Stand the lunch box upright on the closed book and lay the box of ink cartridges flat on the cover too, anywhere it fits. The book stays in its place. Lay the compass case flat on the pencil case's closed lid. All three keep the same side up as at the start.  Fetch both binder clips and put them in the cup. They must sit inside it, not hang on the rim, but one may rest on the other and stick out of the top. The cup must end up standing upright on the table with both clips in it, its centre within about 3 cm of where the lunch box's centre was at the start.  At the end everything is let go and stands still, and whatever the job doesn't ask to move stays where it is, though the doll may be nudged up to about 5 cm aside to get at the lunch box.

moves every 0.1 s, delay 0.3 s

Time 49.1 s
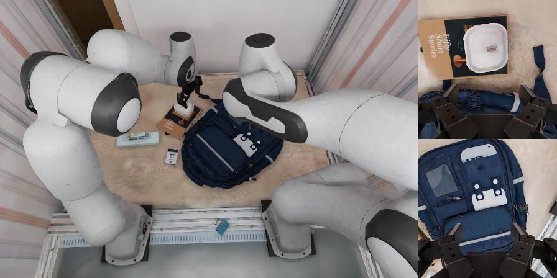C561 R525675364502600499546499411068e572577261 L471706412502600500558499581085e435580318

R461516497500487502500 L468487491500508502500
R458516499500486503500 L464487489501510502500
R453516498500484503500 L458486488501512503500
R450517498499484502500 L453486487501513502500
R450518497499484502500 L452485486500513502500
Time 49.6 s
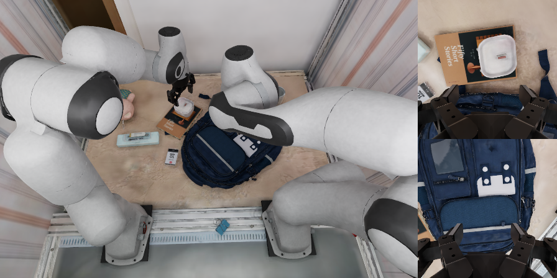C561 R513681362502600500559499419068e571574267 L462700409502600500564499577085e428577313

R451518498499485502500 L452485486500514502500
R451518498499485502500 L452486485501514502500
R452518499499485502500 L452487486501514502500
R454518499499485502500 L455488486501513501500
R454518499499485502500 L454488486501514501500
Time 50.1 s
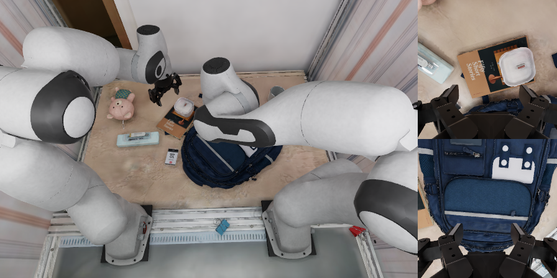C561 R499687358502600501573499432068e566572276 L446695405501600500575500566085e417573306

R455519500499485502500 L453488486501514502500
R458518501500486501500 L456489487501513502500
R458519501500486501500 L456489487500513502500
R457520501500486501500 L455489487500514502500
R460519501500487501500 L458490489501512502500
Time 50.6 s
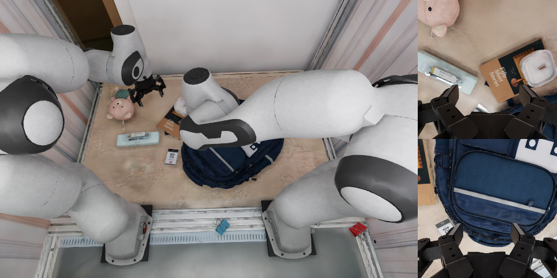C561 R485694355501600500583499444068e560571286 L429691401501600500585499553085e407572298

R459520500500487501500 L456490489501512502500
R458522500500486501500 L455491489501513502500e485501477
R461520501500488501500 L459492490501512502500e488501480
R460522500500488501500 L457491490501512502500
R459523500500487501500 L456491489501513503500
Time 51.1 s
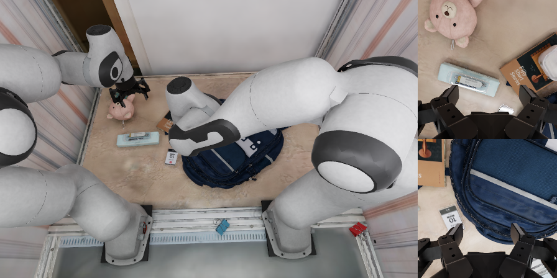C561 R474700353501600500590499457068e552572296 L414688396502600500592498539085e399572290

R463521500500489502500 L461492491501511503500
R461523499500489502500 L459492490501511503500
R461526499500489502500 L456492490500512503500
R465523500500491501500 L461493491500511503500
R466525500500492501500 L464493492500510503500
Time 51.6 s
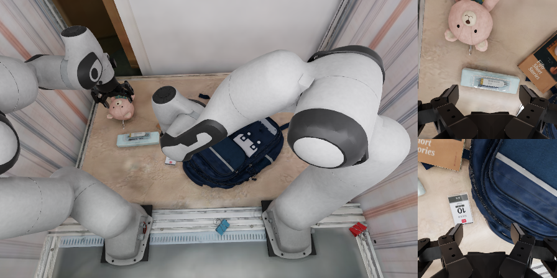C561 R463707351501600500596499471068e545574306 L400685392502600500597498524085e395573283

R469525501500493502500 L468493494500508503500
R471525501501494502500 L471494495500507503500
R475522502501496502500 L475495496500506503500
R479520503501497501500 L477495497500505503500
R482517504 L479495498500504504500
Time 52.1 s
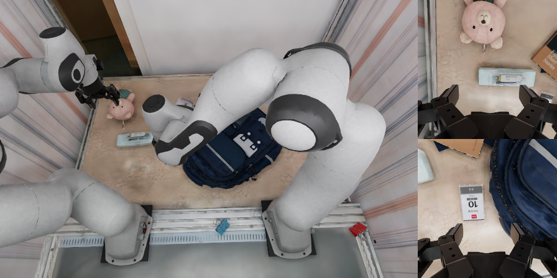C561 R455714350502600499598498481068e538578314 L389683388503600500599497513085e391574278

R485515505 L480496499500504504500
R486514505 L480496499500503504500
R487513504 L480496500500503504500
R487513504501499502500 L480496500500503504500
R488512504 L481495500500503504500
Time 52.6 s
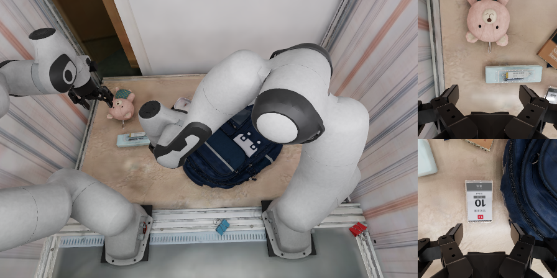C561 R451721349502600499599498486068e533582319 L383682386503600501600497506085e389575275

R489510504 L483496500500502504500
R490507504 L486496501500501504500e504499501
R490505504 L488496502499500504500e505498503
R490503504 L489497502499500504500
R490503504 L491497502499499504500
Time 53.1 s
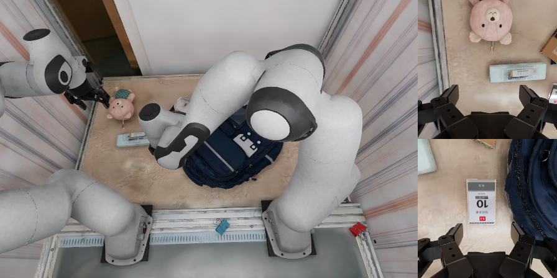C561 R450724349502600498599498487068e532584321 L380682385503600501600497502085e389575274

R491503504 L491497503499499504500
R493503503 L492497503499499504500
R495503502 L493497503499499503500
R497502501 L495499503
L497501502
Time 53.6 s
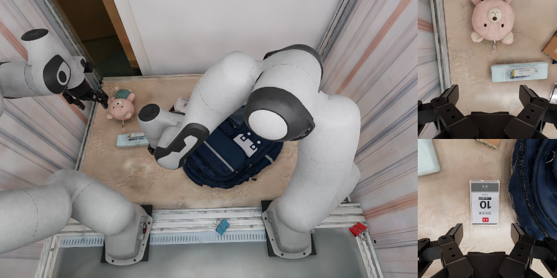C561 R448724349501600499599499487068e531585322 L379682385502600501600498502085e389575274

L498502501
hold
hold
hold
hold
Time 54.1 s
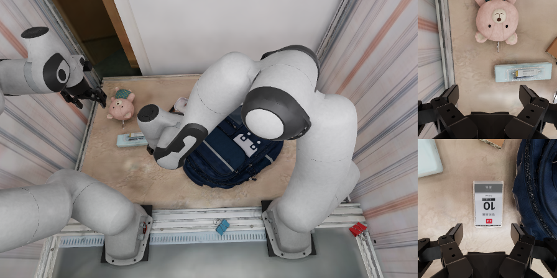C561 R447725350500600500599500487068e530585323 L377681386500600500600500502085e390575275

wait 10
R501502500
R501505500
R501507500
R501510500
R501513499
R501514499
R501516499
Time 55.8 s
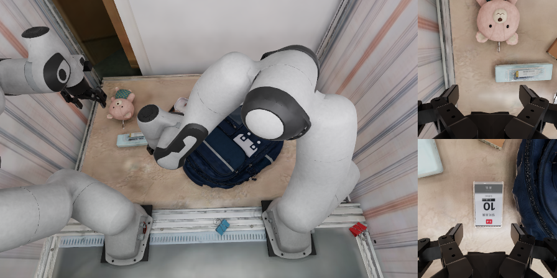C561 R447725350500600500599500487068e530585323 L377681386500600500600500503085e390574275

R500516499
R500516499
R500515499
R499515499
R499515500
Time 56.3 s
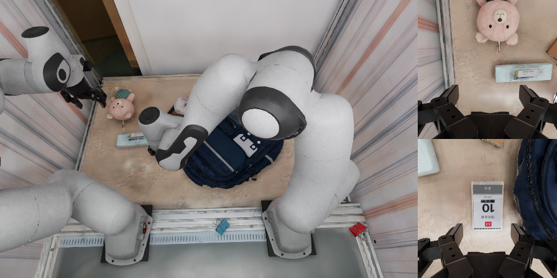C561 R447728350500600500599500487068e528587324 L377681386500600500600500503085e390574275

R499515500
R499516500
R498515500
R498512500
R497509501
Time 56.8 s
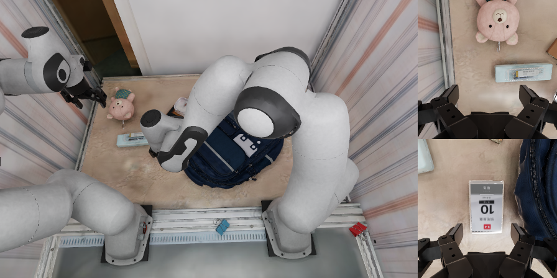C561 R448732350500600500599500487068e527588325 L377681386500600500600500503085e390574275

R497507501
R497506501
R497506501
R497506501
R497505501
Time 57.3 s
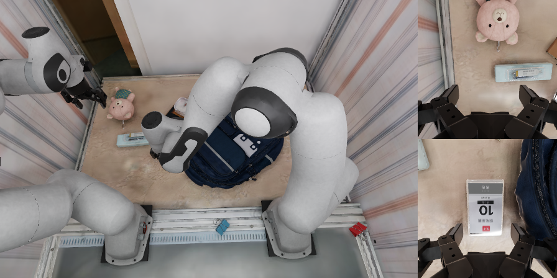C561 R448734349500600500599500487068e526589326 L377681386500600500600500503085e390574275

R497504502
R498502501
R498501501
hold
hold
hold
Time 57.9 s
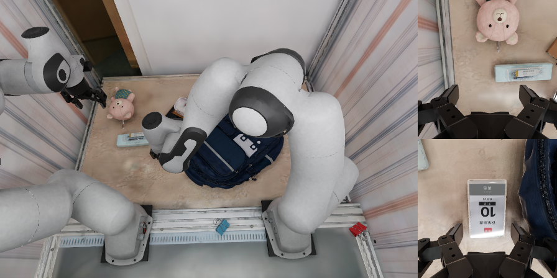C561 R447735350500600500599500487068e525590327 L377681386500600500600500503085e390575275

hold
hold
R501499500500501500460
R501499500500501500460
R501499500500500500460
R501499500500500500460
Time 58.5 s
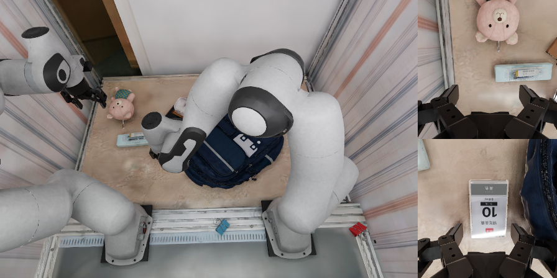C561 R447735350500600500599500487066e525591327 L377681386500600500600500503085e390575275

R502499500500500500460
R502500500500500500460
R502500500500500500460
R501499499
hold
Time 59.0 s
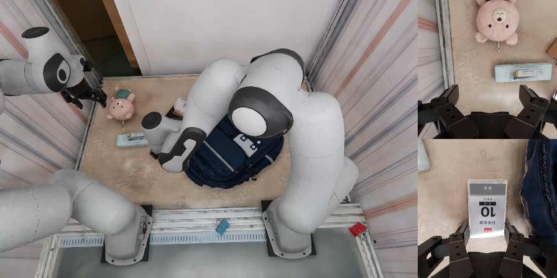C561 R447735350500600500599500486048e525590327 L377681386500600500600500503085e390575275

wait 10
R501485503
R500471506500502500490
R499458523500506500490
R501450539499511499490
R501459549499512499490
R499471552498513499490
R496485550497512499490
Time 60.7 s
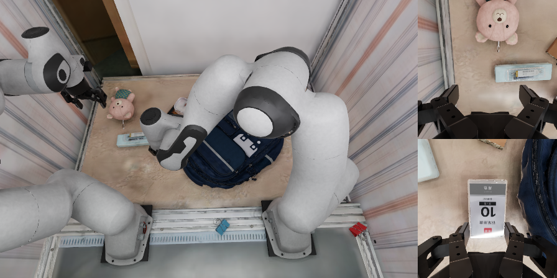C561 R446729353499600501598501482048e527588325 L377681386500600500600500503085e390575275

R495496548496512498490
R492503548496513499490
R490507543496512499490
R489513543496513499490
R489517540496512499490
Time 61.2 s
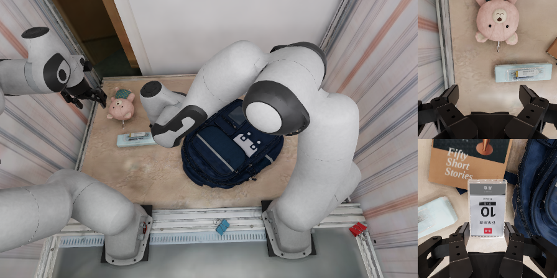C561 R448718370499600503595502468048e532585325 L377681386500600500600500503085e390575275

R489518538496511499490
R490515527496508499490
R490518520496507499490
R491519514496505499490
R492520512496505499490
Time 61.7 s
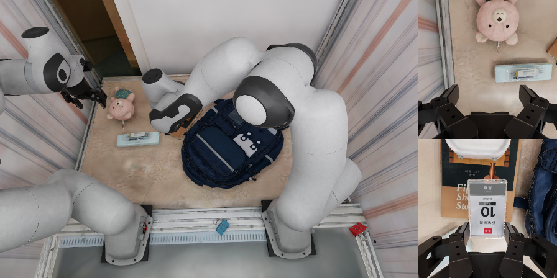C561 R447720387499600503589502454048e529591332 L377681386500600500600500503085e390575275

R493520511497504499490
R493517510497503499490
R493515508497502500490
R493514507
R493514505
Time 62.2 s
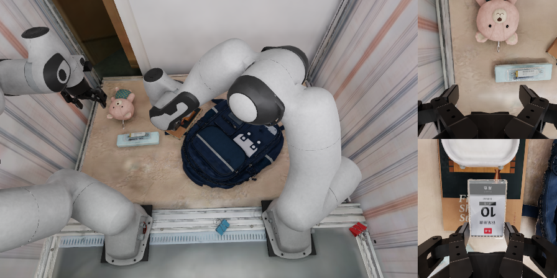C561 R446725391500600502587501450048e527595336 L377681386500600500600500503085e390575275

R493513505
R493513506
R493512506
R492510506
R492509506
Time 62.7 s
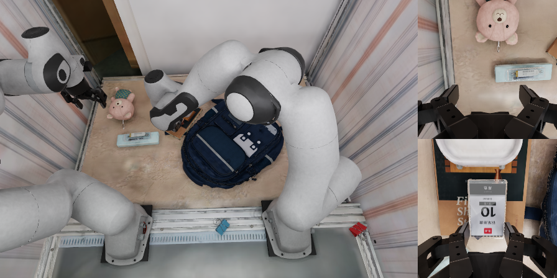C561 R446728391500600501586500450048e526597337 L377681386500600500600500503085e390575275

R492507506
R492507506
R492506506
R492506506
R493506505
R495505504
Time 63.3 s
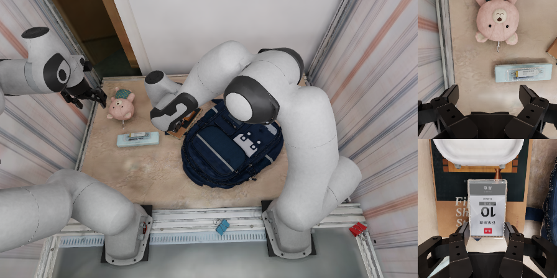C561 R446729391500600500586500449048e526598338 L377681386500600500600500503085e390575275

R497503502
hold
hold
R501498498
R502498498
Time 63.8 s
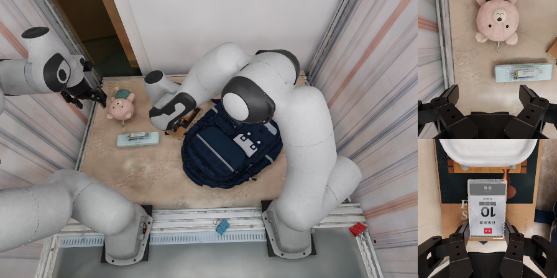C561 R444731393499600500586500449048e524600340 L377681386500600500600500503085e390575275

R503498498
R503498499
R503498499
R503498499
R503498499
R503498498
R503498498
R502498498
R502498499
R502499499
R502499499
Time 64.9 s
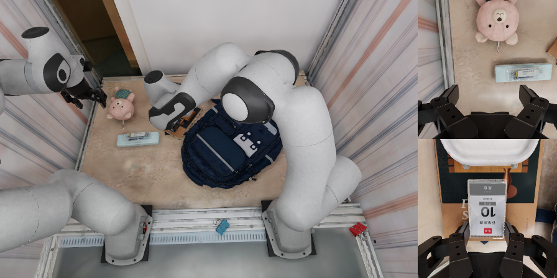C561 R444731393500600499586500448048e524601340 L377681386500600500600500503085e390575275

R501500498
hold
hold
hold
hold
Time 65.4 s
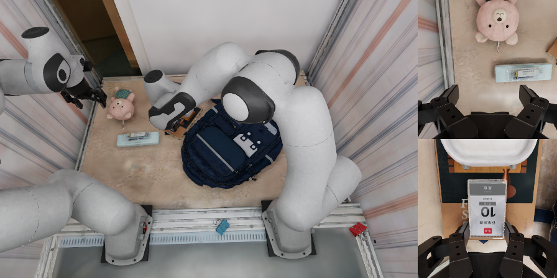C561 R444731393500600499586500449048e524600339 L377681386500600500600500503085e390575275

hold
R500500501501501500522
R500500501501501500522
R500500501501501500522
R499500500501501500515
R499501500500501500507
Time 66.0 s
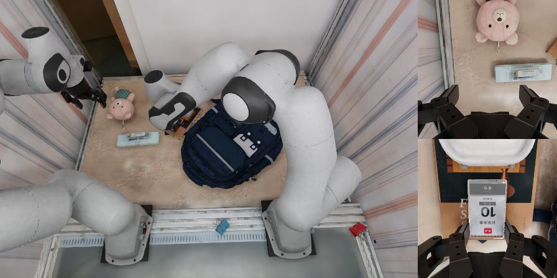C561 R445731392500600499586500449048e524600339 L377681386500600500600500503085e390575275

hold
hold
hold
hold
hold
hold
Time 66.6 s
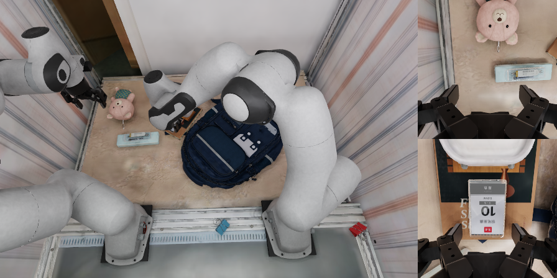C561 R445731392500600500586500449070e524600339 L377681386500600500600500503085e390575275

hold
R502487496500498500500
R504473491499496499500
R511461475496491498500
R518453459493486496500
R524457451492483496500
R528465449492482496500
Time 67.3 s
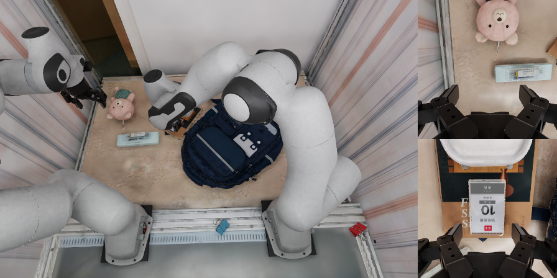C561 R445728392500600500586499449070e525598338 L377681386500600500600500503085e390575275

R530474451492482496500
R525483464494486497500
R524487465493486498500
R524488463492485498500
R525487458491483498500
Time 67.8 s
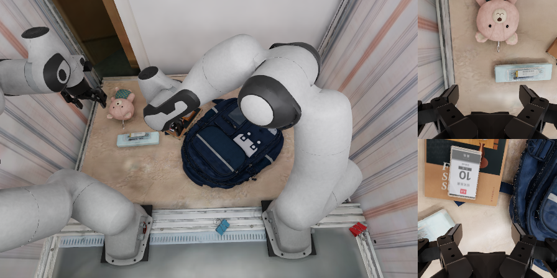C561 R449717377505600492593492463070e531589330 L377681386500600500600500503085e390575275

R520488468494487498500
R520488466494486499500
R521488463493485499500
R524488458491483499500
R520490468494487499500
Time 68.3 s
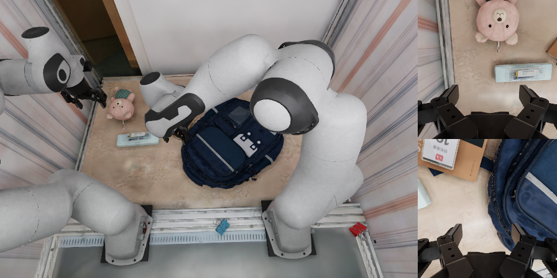C561 R457713362511598485597486480070e536583324 L377681386500600500600500503085e390575275

R521490468494486499500
R522491466493485500500
R524491460492483500500
R520492469494487500500
R521493468494486500500
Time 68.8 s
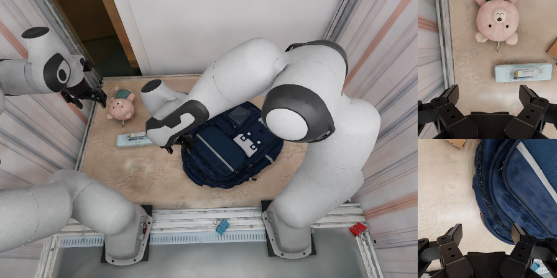C561 R463712349515597479599484496070e539580318 L377681386500600500600500503085e390575275

R522493466494485500500
R525495461493483501500
R520495470495486501500
R521496469495485501500
R522497467495484501500
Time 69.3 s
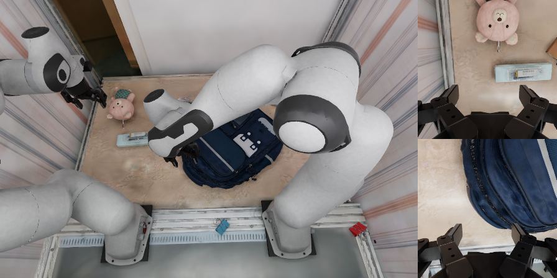C561 R469711335520594474598483513070e541577312 L377681386500600500600500503085e390575275

R524499462494483501500
R519499470495486501500
R520501469496485502500
R521503467496484502500
R523506463496482503500
